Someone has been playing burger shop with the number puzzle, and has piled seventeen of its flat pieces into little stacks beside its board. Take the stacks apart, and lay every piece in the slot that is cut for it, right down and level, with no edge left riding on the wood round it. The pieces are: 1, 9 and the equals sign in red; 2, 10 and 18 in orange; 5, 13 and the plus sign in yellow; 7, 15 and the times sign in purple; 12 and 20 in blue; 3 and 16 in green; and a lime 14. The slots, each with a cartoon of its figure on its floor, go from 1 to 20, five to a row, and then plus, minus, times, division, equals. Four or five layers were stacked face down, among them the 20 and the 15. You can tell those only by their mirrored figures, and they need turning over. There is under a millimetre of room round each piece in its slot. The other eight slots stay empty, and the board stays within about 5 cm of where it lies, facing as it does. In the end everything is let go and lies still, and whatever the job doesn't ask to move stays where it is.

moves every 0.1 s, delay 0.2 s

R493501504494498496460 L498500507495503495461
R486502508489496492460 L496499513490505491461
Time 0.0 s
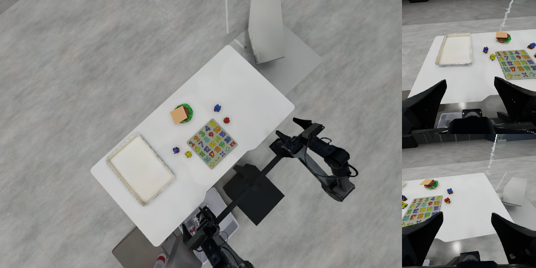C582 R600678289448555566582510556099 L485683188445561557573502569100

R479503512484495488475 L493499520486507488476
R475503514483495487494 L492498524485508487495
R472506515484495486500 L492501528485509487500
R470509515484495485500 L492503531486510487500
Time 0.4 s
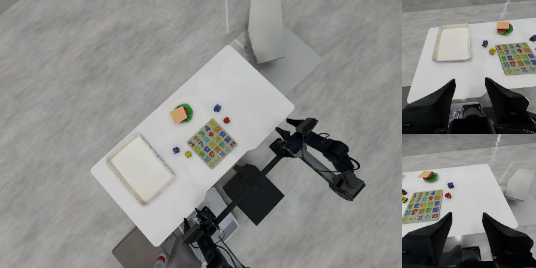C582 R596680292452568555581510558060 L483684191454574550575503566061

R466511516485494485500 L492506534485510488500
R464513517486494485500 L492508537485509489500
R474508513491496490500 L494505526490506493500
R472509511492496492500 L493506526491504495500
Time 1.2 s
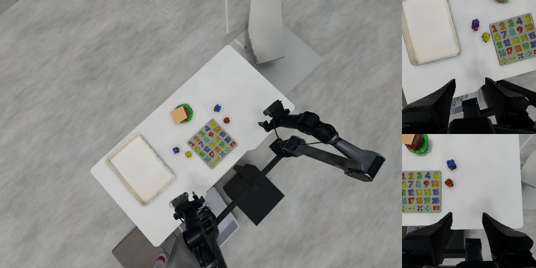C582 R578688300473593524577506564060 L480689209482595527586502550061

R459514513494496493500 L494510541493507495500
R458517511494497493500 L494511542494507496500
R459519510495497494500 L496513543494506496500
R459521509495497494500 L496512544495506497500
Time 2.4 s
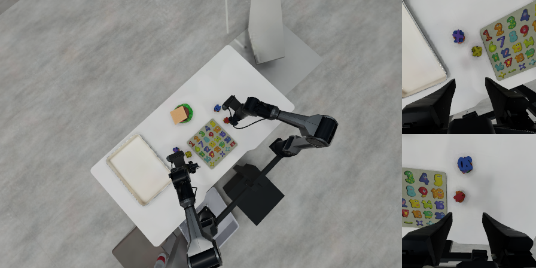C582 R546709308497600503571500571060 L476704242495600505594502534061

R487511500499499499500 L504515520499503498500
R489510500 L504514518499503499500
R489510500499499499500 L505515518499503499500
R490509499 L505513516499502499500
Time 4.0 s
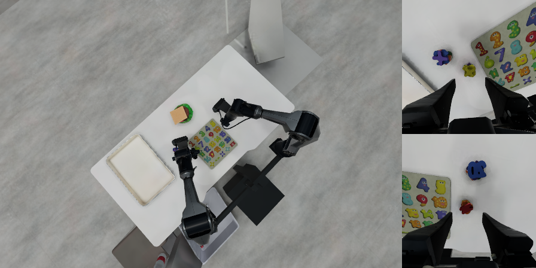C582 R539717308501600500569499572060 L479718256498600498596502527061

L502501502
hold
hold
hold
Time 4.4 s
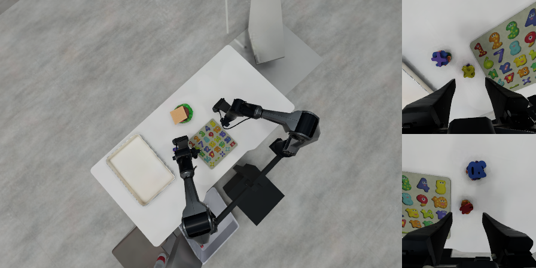C582 R539717308501600500569499572060 L479718257499600498596502527061

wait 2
R500499500500487499495 L499506501500500500495
R500500500501473499495 L499512501501500500495
R501500500501463499492 L499519502501499499492
R502500499501460499492 L498525502501499499492
R502500500500472499492 L498520500500499500493
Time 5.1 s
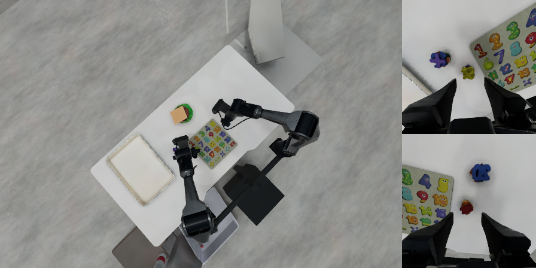C582 R538717308501600501557499582054 L479720258499600498596501527056

R502504499500483499495 L498516498
R502509499500491499500 L498513498
R502513499500492499500 L498511497
R502516498500492499500 L498509497
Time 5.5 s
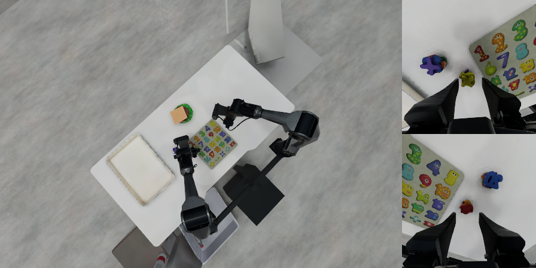C582 R538718308500600501531499595045 L480726259500600499596501527048

R503516497500493498500 L498507497
R504512497500495498500 L498505497
R504510498500497498500 L498504496
R505510498 L498504496
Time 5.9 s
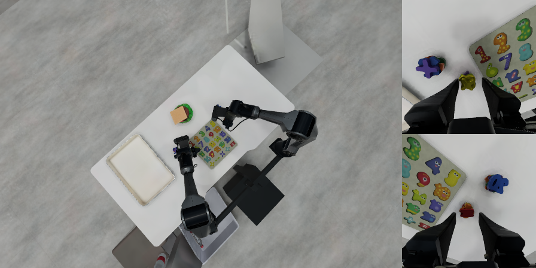C582 R537721308500600501525499597045 L480728259500600499596501527048

R505510499 L498504496
R505510499 L498503497
R505509499 L498502498
R505508499
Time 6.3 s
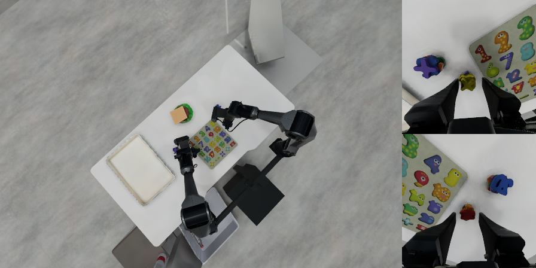C582 R537724308500600501524499597045 L480729258500600499596501527048

R505507499
R505505499
R505504499
R506503499
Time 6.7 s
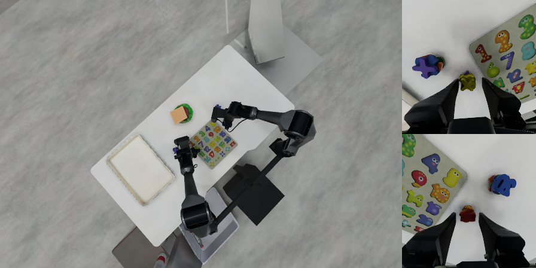C582 R537725307500600501524499597045 L480729258500600499596501527048

R506503499
R506503499
R504502500500498499495 L500500500500500500495
R502501500500499500495 L500500500500500500495
R501500501500499500492 L500500500500500500492
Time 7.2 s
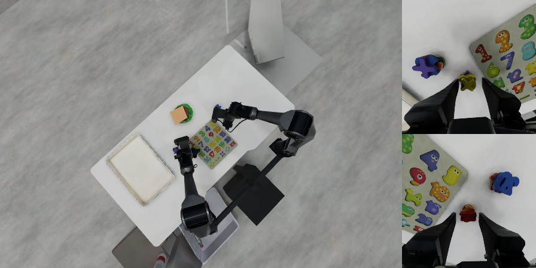C582 R538726307501600500523499597044 L480729258500600499596501527047

R501500501500500500492 L500500500500500500492
R500499501500500500492 L500500500500500500492
R500499501500500500492 L500500500500500500492
R500499501500500500492 L500500500500500500492
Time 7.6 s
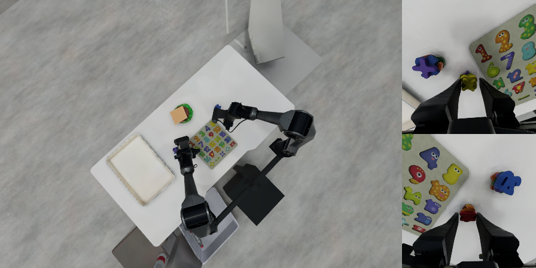C582 R538726307501600500522499597033 L480729258500600499596501527036

R500499501500500500495 L500500500500500500492
R500500500500500500495 L500500500500500500495
R500500500500500500506 L500500500500500500495
L500500500500500500506
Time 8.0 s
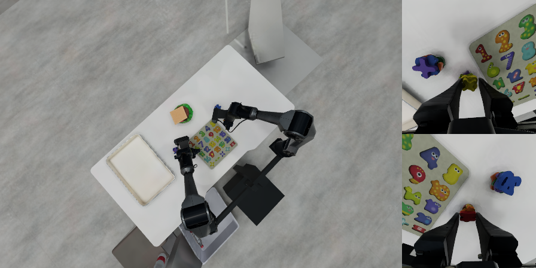C582 R538726307501600500522499598032 L480729258500600499596501527034

hold
hold
hold
R500493500 L500492500500497499500
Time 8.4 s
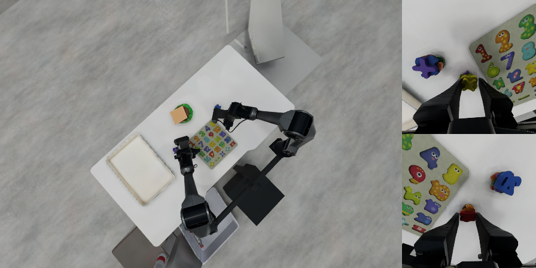C582 R538726307501600500522499598032 L480729258500600499596501527034

R500486500 L500484500500494499500
R508482505 L514484506500490499500
R515479509 L527485514501487500500
R519482512 L537489520502485500500
R522488512 L542491521501484499500
R522492509 L540494519501485499500
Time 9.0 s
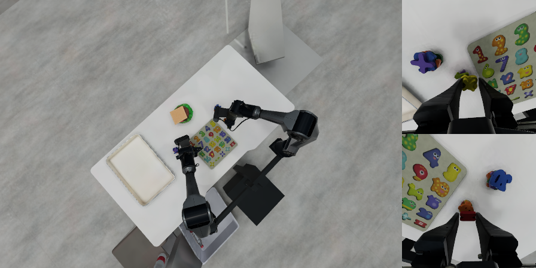C582 R540721309500600501521499598032 L484727260500600498593501538034

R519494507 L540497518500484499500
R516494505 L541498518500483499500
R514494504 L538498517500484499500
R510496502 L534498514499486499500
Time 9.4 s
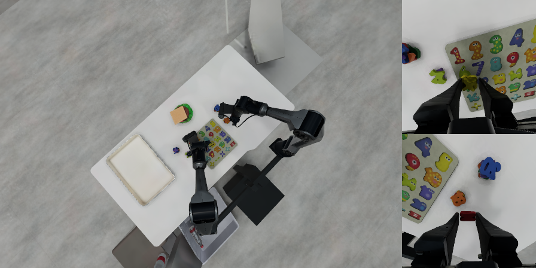C582 R546719312500600501521499598032 L497726266500600500585500553034

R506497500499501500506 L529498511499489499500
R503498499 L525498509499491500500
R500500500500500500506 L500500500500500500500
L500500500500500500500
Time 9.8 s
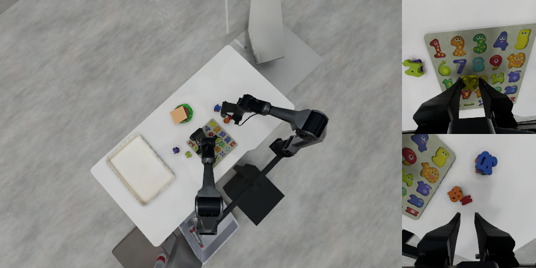C582 R549718313500600501521499598026 L507727270501600499576500566034

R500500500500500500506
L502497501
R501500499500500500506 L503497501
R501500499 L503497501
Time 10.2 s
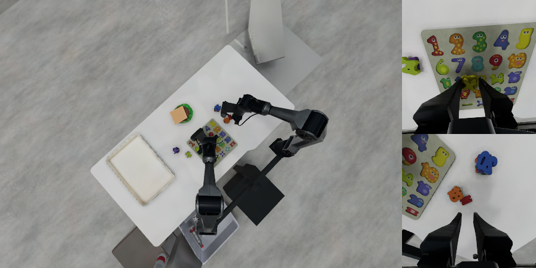C582 R549718313501600501521499598021 L508727270501600498575501566034

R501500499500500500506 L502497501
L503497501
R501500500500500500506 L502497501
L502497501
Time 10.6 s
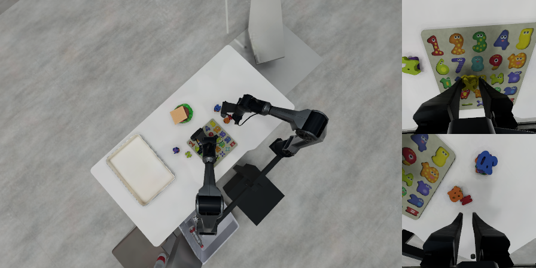C582 R549718313501600501521499598017 L508727270501600498575501567034

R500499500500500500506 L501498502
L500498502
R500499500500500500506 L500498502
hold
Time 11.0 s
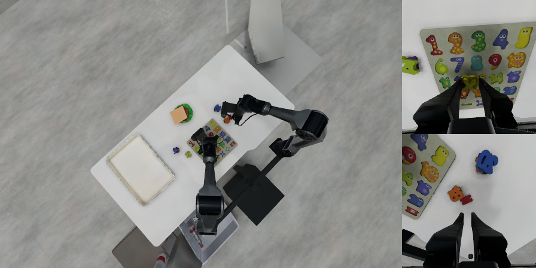C582 R549718313501600501521499598012 L508727270501600498575501566034

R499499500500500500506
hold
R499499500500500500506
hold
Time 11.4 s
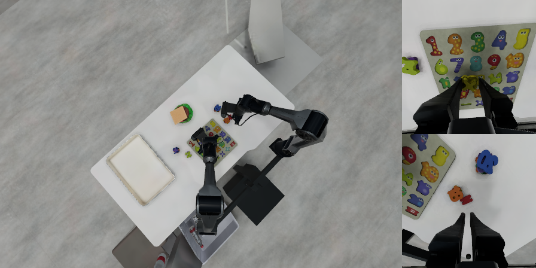C582 R549718313501600501521499598007 L508727270501600499575500566034

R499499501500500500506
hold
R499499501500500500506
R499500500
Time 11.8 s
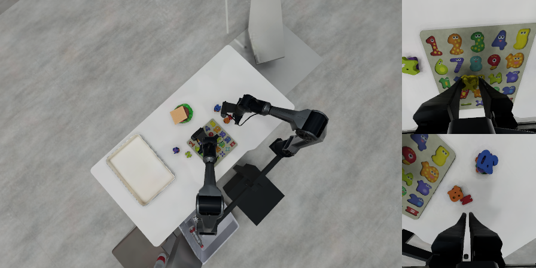C582 R549718313501600501521499598003 L508727270501600499575500566034

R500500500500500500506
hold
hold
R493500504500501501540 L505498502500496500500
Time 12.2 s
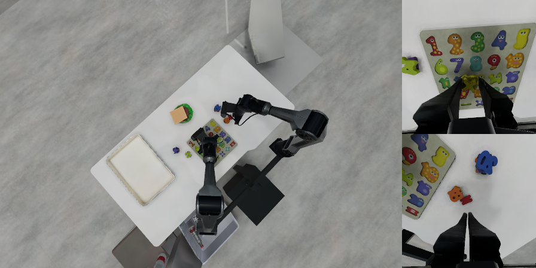C582 R549718313501600501521499598000 L508727270501600499575500566034

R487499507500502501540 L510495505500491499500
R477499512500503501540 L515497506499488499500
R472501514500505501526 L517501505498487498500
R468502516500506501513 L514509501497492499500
